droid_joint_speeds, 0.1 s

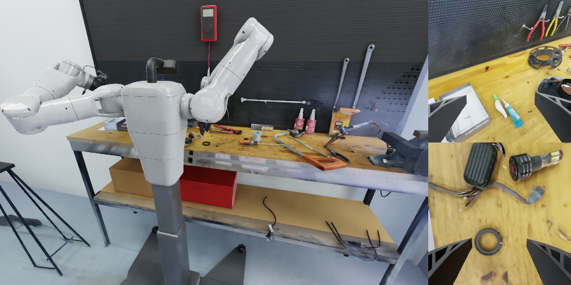R joints -110 59 114 -134 94 33 29, 265 -116 65, 2 17 -98, 99 -11 0, 63. L joints -8 49 -19 -125 -69 48 -58, 260 394 230, 74 -36 -57, -43 -90 1, 90. Camera -686 -395 443, 89 22 -41, 24 -97 0

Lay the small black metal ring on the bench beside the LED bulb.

[0.24, -0.10, -0.24, -0.19, -0.14, -0.18, 0.03, 0.28, 0.00, 0.00, 0.00, 0.00, 0.00, 0.00, 0.00, 0.00]
